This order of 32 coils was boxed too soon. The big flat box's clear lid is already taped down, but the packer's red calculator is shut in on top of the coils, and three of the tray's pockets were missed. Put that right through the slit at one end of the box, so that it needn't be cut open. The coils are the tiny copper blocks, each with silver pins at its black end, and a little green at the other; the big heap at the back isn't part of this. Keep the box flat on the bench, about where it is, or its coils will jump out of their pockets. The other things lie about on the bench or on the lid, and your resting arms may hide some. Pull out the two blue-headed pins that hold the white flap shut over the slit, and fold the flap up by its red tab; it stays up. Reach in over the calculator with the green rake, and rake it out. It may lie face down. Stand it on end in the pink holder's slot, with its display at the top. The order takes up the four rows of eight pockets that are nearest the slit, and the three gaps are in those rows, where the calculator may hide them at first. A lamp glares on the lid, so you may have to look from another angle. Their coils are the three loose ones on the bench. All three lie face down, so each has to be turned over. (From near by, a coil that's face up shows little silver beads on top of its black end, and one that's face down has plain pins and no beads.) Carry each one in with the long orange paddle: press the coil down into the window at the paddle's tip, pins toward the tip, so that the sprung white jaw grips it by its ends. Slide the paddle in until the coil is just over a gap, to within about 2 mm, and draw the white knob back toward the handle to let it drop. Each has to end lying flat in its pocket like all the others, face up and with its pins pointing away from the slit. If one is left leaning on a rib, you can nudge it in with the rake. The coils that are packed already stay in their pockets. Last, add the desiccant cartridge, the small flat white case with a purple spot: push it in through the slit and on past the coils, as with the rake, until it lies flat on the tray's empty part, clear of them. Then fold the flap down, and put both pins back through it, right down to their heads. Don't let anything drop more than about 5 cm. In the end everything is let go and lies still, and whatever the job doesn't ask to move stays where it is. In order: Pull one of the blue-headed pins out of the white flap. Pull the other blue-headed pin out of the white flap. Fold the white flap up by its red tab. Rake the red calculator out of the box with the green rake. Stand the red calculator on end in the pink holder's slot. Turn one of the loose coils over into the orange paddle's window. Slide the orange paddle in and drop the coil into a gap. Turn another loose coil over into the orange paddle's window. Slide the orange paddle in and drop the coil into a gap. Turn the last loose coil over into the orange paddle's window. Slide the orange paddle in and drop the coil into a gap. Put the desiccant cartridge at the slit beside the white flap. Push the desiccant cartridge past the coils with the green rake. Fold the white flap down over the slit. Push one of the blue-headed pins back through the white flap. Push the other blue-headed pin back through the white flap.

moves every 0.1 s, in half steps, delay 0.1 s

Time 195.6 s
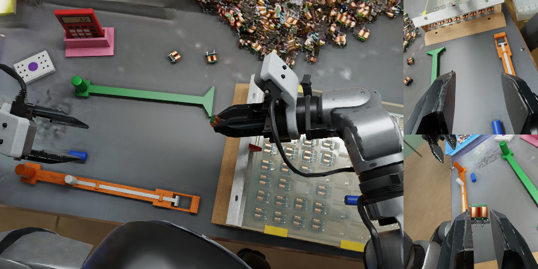C577 R502639288407537501522553582018e554611244 L456643281587548491476525406041e412600247

R496514502508494483490 L461522491496498520500
R495516502510494482490 L459522492494496520500
R495514502510494482490 L459522492494496520500
R495514502510494482490 L458522490495496522500
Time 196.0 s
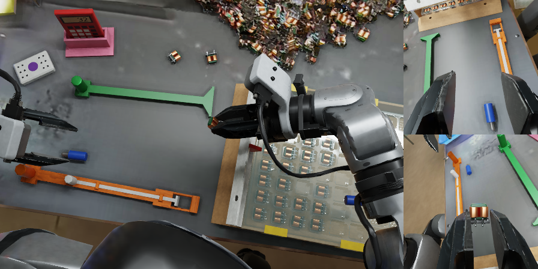C577 R501641288411545500524548585018e553611245 L451645281583555491476521405041e412599246

R496512502509494485490 L461520491496496520500
R496512502509494485490 L461520491496496520500
R497512503508494483490 L459520492496496520500
R495512504510494482490 L456522489494496520500
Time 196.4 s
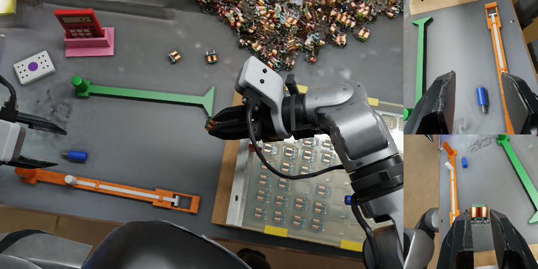C577 R501643288414551499524543587018e553610245 L446648280578563492476518405041e412598245

R497514503510494482490 L456522489494496520500
R496516502510496482490 L456522489493496523500
R497512503508496483490 L457518489494496520500
R496512502508494483490 L458518490494494520500
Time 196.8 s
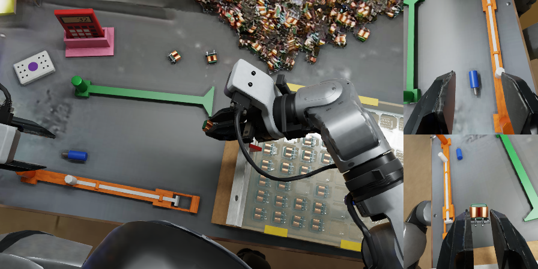C577 R500645288419558499525537589018e552609246 L441651279571570492476513404041e412597245

R497512503508494483490 L458518490496494520500
R497514503508494483490 L455522488495494522500
R498514505510496482490 L453520488495496522500
R500514504510496482490 L453520488493496523500
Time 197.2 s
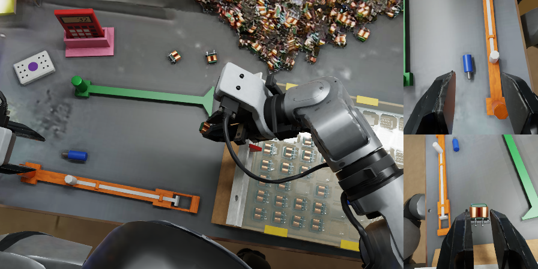C577 R499648288424564499525532591018e551608247 L436653279565576492477510403041e412596244

R500512504508496483490 L457518489494496520500
R498512505508494483490 L457518489494496520500
R498512505508496483490 L457518487494496520500
R500512504510496482490 L454518486492494521500
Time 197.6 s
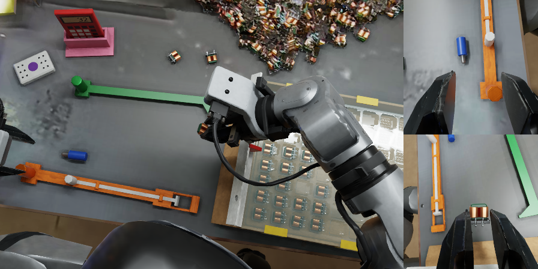C577 R498650288429570499525526593018e550608248 L431656278558581492478507403041e412596244

R500512504509496485490 L457516487493494519500
R500510504509496485490 L459516488493496519500
R501508506508496488490 L463514486494496516500
R501506506508496488490 L465514485492496517500
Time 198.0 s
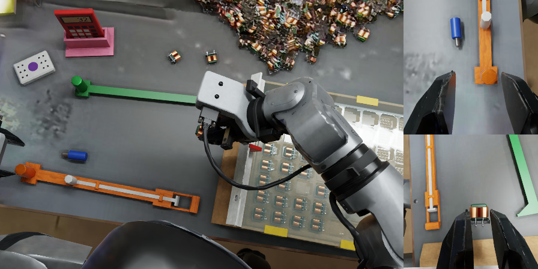C577 R498652288434575500525522594018e549607249 L426658278552585492479504402041e412596244

R501506506506496489490 L469512485493496514500
R501508506507496486490 L474510486494498511500
R501512506510496484490 L479506488495498509500
R501512506510496482490 L482504489494498507500
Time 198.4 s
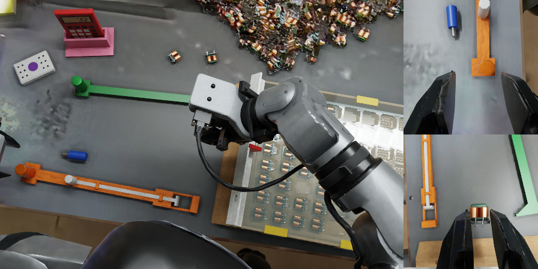C577 R497653288438579501524518595018e548607250 L424659277548587492480502402041e412595244

R501512506510496482490 L484502490495498504500
R501510506510496484490 L483502488495498504500
R501510508509496485490 L486502489495498504500
R501506508508496488490 L487502491495498504500
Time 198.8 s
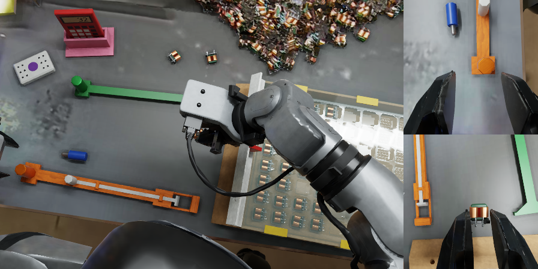C577 R496655288445583502523513597018e547606251 L424659277547588492480502402041e412596244

R501506508508498488490 L486502489495498504500
R506508508509498487490 L486502489495498504500
R501510508509496485490 L487502491495498504500
R500510509509496485490 L486502489495498504500
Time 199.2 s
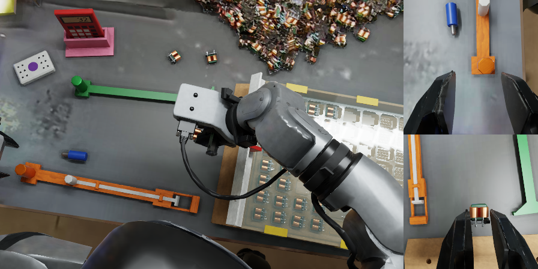C577 R496657288449586503521509597018e545606252 L424659277547588492480502402041e412596244

R502510510509496485490 L486502489495498504500
R505510511510498484490 L487502491495498504500
R504510509510498484490 L486502489495498504500
R503506507508498488490 L486502489495498504500
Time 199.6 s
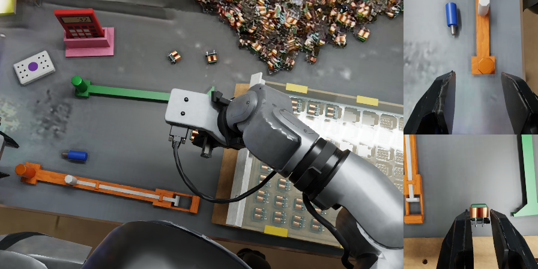C577 R495659288455589504519505598018e543606253 L424659277547588492480502402041e412596244

R504500509506498493490 L487502491495498504500
R505498511505500496490 L487502491495498504500
R504498509 L487502491495498504500
R505498511505500496490 L487502491495498504500
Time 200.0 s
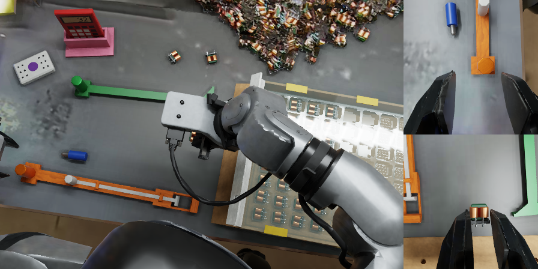C577 R495659288458590505519503598018e543606254 L424660277547588492480502402041e412595244

R504498509 L487502491495498504500
R504498509 L489502490
R507498510 L493500494
R507498510 L497500497
R507498510 L497500497
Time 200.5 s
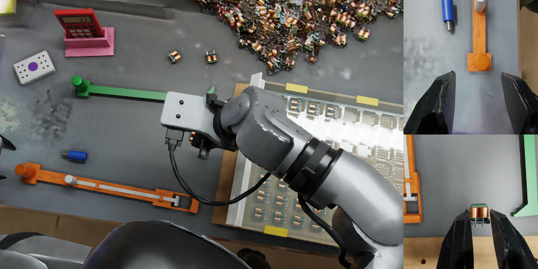C577 R495659288458591505519503598018e543606254 L422660276546588491481500402041e412595244

R505498511 L497500497
R505498511
R503498507
R502498505
R502498505 L497500497
R502498505
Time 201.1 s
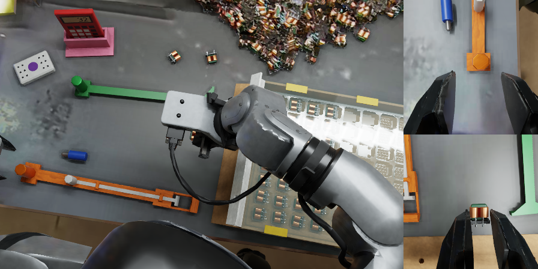C577 R495659288458591506519502598018e542606254 L422660276546588491481500402041e412595244

R502498505
R502498505
R502498505
R502500504
hold
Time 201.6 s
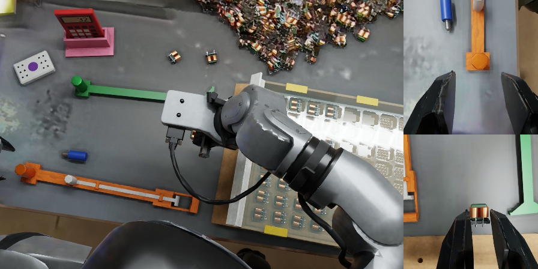C577 R495659289459591506519502598018e542605254 L422660276546588491481500402041e412595244

hold
hold
L504512498500500500491
L509522496500500500491
L513530494500500500495
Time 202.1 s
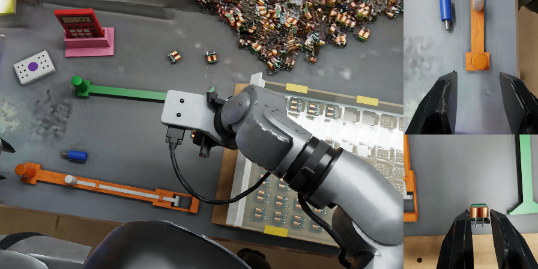C577 R496659289459591507519501598018e542605254 L422660276546588491481500402036e412595244

L514532492
L516532491
L516532491
L516532491
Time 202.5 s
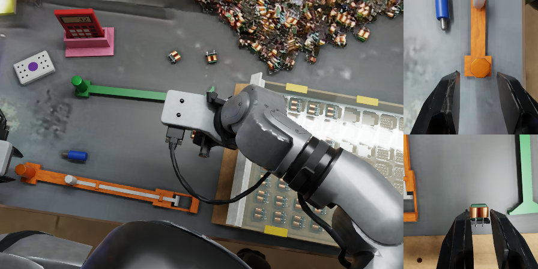C577 R496659289459591507519501598018e542605254 L424666275546589492482500402033e412598244

L513526494
L510520493
L506512495498502501467
L505506498498502501467
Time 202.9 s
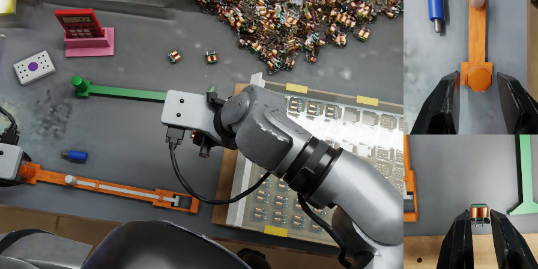C577 R496659289459591507519501598018e542605254 L425669274546589492482500402026e412599244

L504504500500502500482
L504504500500502500483
L504502498500502500483
L504502500
L504490500
L504478500
L504468500
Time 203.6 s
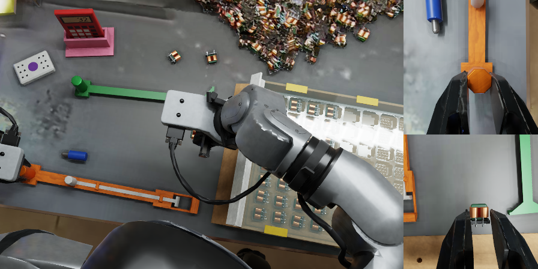C577 R496659289459591507519501598018e542605254 L425669274545589491482499402018e412599244

L510472508
L512474517
L509474520
L508474518
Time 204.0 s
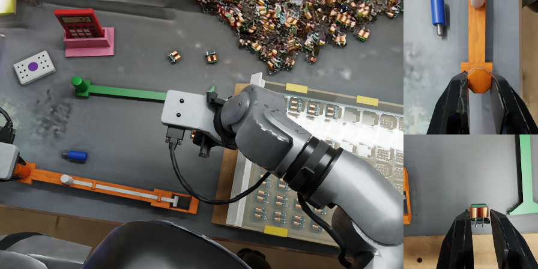C577 R496659289459591507519501598018e542605254 L425665274544589491482499402018e412596244

L511482524
L511490530
L510496537
L509498533
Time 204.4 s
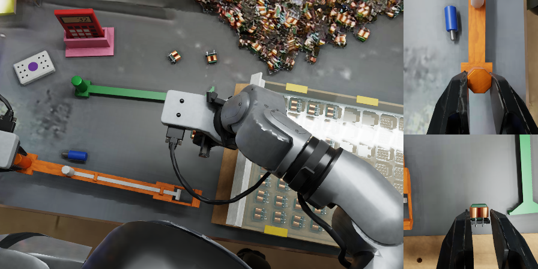C577 R496659289459591507519501598018e542605254 L427662278545589491480500402018e412595246

L505498531
L507498530
L507500534
L506500532
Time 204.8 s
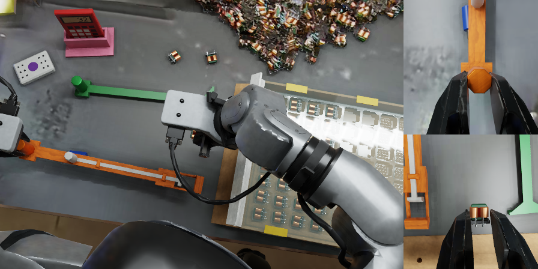C577 R496659289459591507519501598018e542605254 L428662284545589491480500402018e413596250

L506500532
L505500531
L506500532e508518523
L505500531e507518521
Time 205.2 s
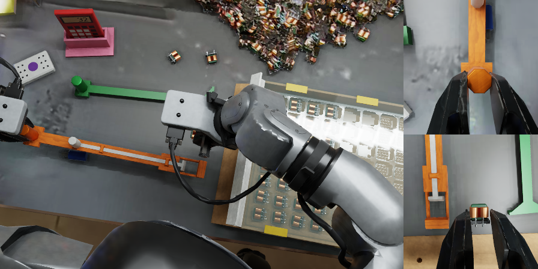C577 R496659289459591507519501598018e542605254 L429662290545589491481500402018e414597255

L505502531
L501504526
L503500527
L502500523
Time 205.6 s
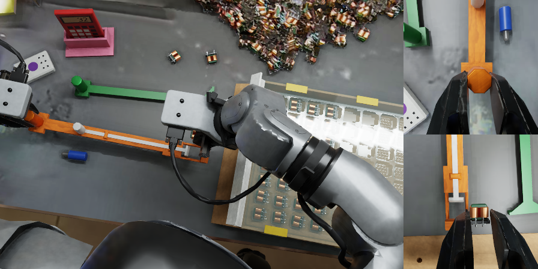C577 R496659289459591507519501598018e542605254 L430662296547588492481501402018e415601259

L499500518
L499504516
L497510512
L500510515
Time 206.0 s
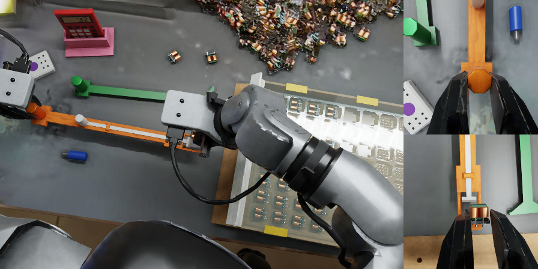C577 R496659289459591507519501598018e542605254 L431662299547588491481500402018e417604261

L500508513
L498508510
L498510505
L498508505
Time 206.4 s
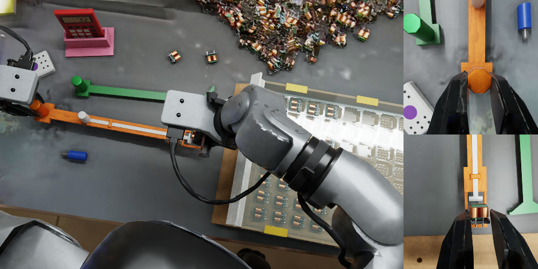C577 R496659289459591507519501598018e542605254 L431665300547588490482499402018e418608263

L501506506
L501504508
L501504508
L501504508
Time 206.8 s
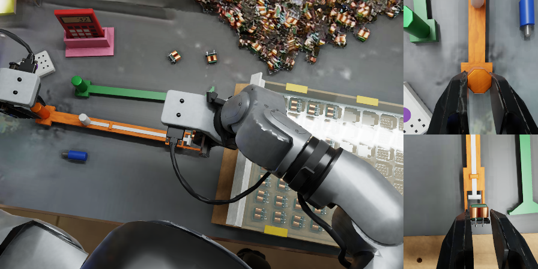C577 R496659289459591507519501598018e542605254 L430667300547588490482498402018e418609263

L501504508e505496511
L501506506e505496511
L503504507
L504504509
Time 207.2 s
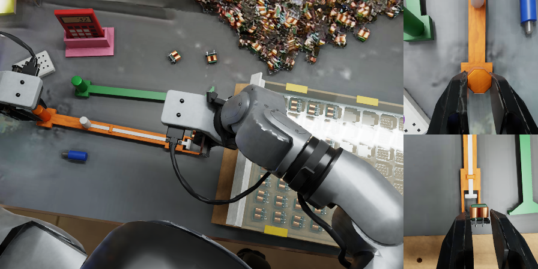C577 R496659289459591507519501598018e542605254 L430669299546588489481497402018e419610264

L504504509
L502504510
L501502506
L502502505
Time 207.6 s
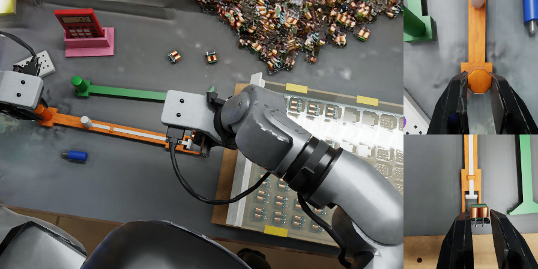C577 R496659289459591507519501598018e542605254 L430670300547588489480498402018e419611265

L502502505501500502514
L502502505501500502513
L502500505501500502510
L503494507
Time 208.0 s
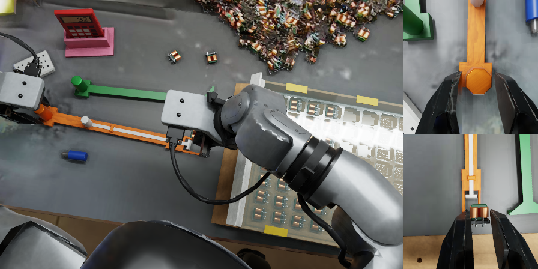C577 R496659289459591507519501598018e542605254 L430671300546588489481498402029e419612264

L501494508
L499494507
L500494509
L503494507
L503494507
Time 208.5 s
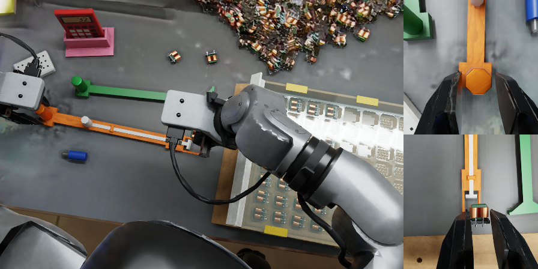C577 R496659289459591507519501598018e542605254 L430671300546588489481498402030e419612264

L501494506
L500492509
L501492508
L504492509
L501492508
L500492509
L500492509
L501492508
L502492510
L502492510
R498506495 L501492508
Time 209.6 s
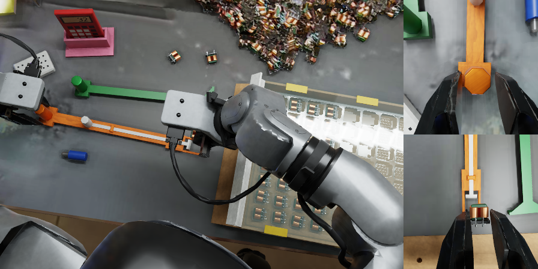C577 R496659289459591507519501598018e542606254 L430671300546588489482498402030e419612264

R494512487500502500490 L501492508
R494516487 L501492508
R496516491 L502492510
R497516497 L502492510
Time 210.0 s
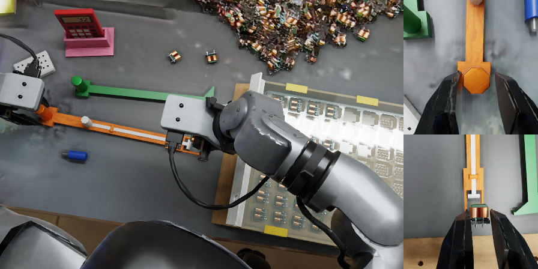C577 R495661288460591507520501598018e543607253 L430671299546588489482497402030e419612264

R497518497 L502492510
R500518500 L502492510
R500518500 L502492510
R500518500 L502492510
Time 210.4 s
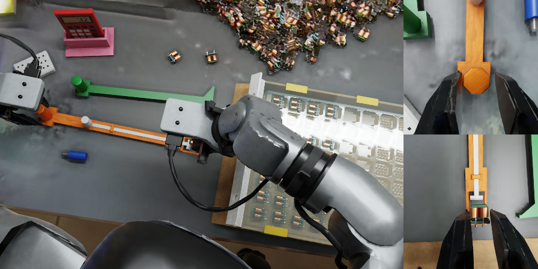C577 R495664287459591507520501598018e542609253 L430671299546588489482497402030e419612264

R500518500 L502492510
R500518500 L502492510
R498518501 L502492510
R498512501 L504492509
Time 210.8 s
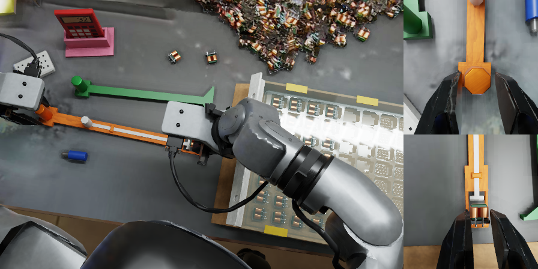C577 R495667287459591507520501598018e542610253 L430671300546588489482498402030e419612264

R500512500 L503492507
R499514498 L501492508
R499518498 L500492509
R500518500 L501492511
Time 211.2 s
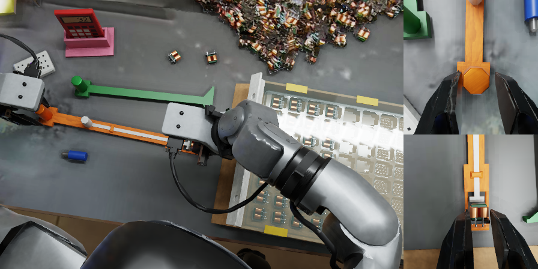C577 R495669287459591507520501598018e541611252 L430671299546588489482497402030e419612264

R500512500 L503492512
R499506498 L502492510
L501492508
R499502498 L501494508
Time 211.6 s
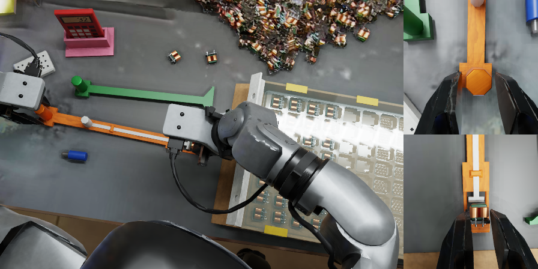C577 R495671288459591507520501598018e541612252 L430671300546588489481498402030e419612264

R499504498 L501494508
R498502496 L501494508
L501494508
R498502496 L501492508
L501492508
L503494507
L501494506
L501494506
L501494506
L501494506
L501494506
L501494506
L501494506
L501494506
L501494506
R500504500 L503494507
R500506500 L503494507
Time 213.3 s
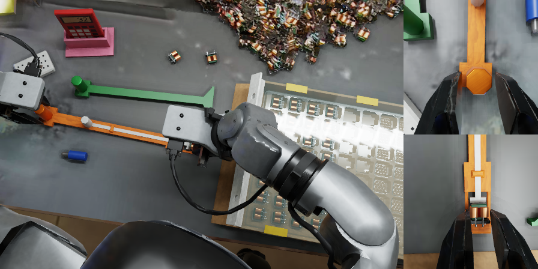C577 R495671287459591507519501598018e541613252 L430671300546588489481498402030e419612265

R500510500 L502496504
R501510502 L500496504
R501512502 L500496504
R501512502 L500496504
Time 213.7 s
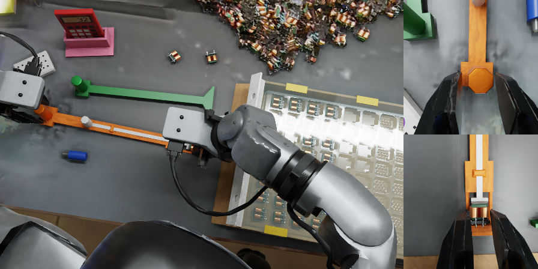C577 R495673287459591507519501598018e541613252 L430671300546588490481498402030e419611265

R501512502 L500498504
R501514502 L499498503
R500510500
R502506499
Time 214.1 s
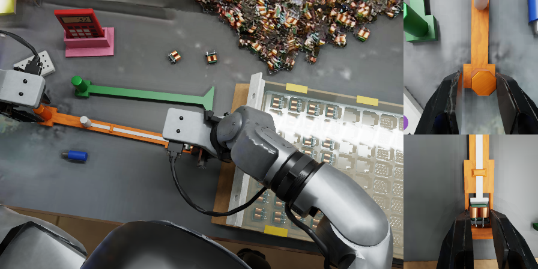C577 R494674287459591507519501598018e540614252 L431670301546588490481499402030e420611265

R504506498499502498514
R502506499500502500510
R502506499500502500507
R504506500
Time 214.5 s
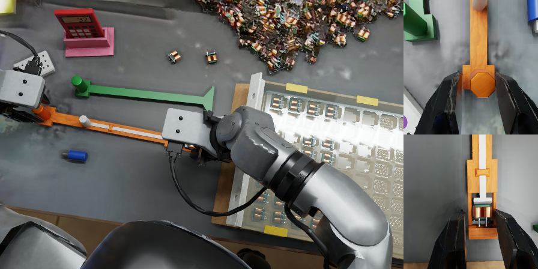C577 R494674287458591507518501598027e540614252 L431670300546588490481499402030e420611265

R504506500
R506506499
R506498499 L503498501
R506492499 L504498500
R505486498 L506500499
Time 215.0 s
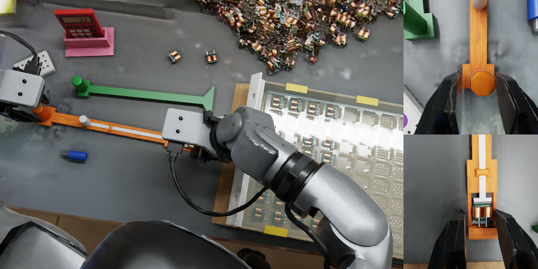C577 R494674287458591507519500598027e540614252 L430670300545589490481498402030e419611265

R503482501 L509500500
R499480503 L510498502
R498484501 L508498503
R500484500498502501508 L506498504501498497470
